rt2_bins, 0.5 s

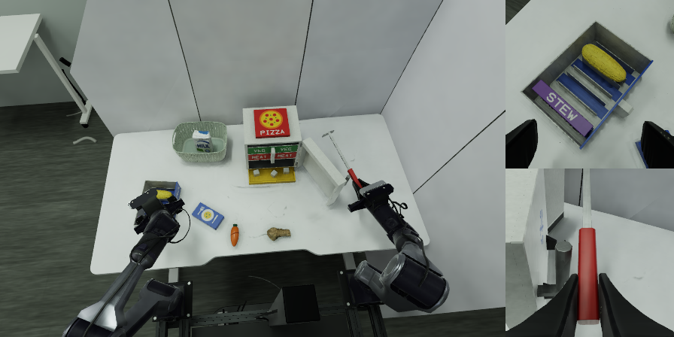R 293 -322 172, 90 25 -35, 32 -94 14, 14. L 242 324 179, 51 33 -79, 54 -84 0, 78. Camera -99 32 1038, 48 -1 -88, -7 -100 -2

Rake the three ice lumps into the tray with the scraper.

0 119 142 77 142 162 147 255 128 128 128 128 128 128 54
